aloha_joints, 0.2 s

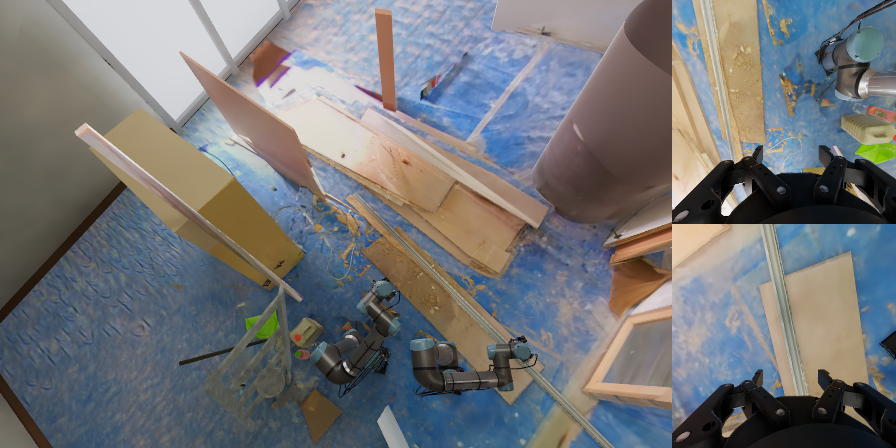R joints 16 -110 126 -110 -79 -116, 277 -515 214, 20 -3 -98, -67 73 -16, 88. L joints 59 -110 83 -63 -73 -86, 369 256 499, 16 25 -96, -83 56 1, 88. Camera -1 7 2595, 30 25 -92, 25 -95 -17
[1.036, -1.925, 1.442, -1.102, -1.274, -1.505, 1.00, 0.286, -1.928, 2.196, -1.925, -1.380, -2.022, 1.00]

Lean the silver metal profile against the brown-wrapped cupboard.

[0.896, -1.859, 1.544, -1.232, -1.402, -1.638, 1.00, 0.136, -1.794, 2.114, -1.961, -1.454, -2.232, 1.00]
